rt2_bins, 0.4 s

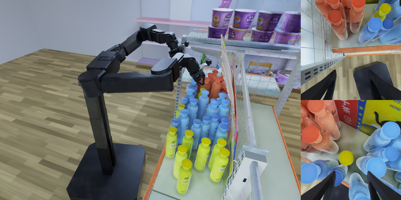R 691 34 250, 53 15 -84, 27 -96 0, 55. L 560 238 300, 46 -14 -88, -29 -96 0, 54. Base. Camera 499 -961 770, -10 82 -56, 99 12 0

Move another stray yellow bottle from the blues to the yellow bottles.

0 140 135 126 128 129 121 114 128 128 128 128 128 128 112 128 128 128
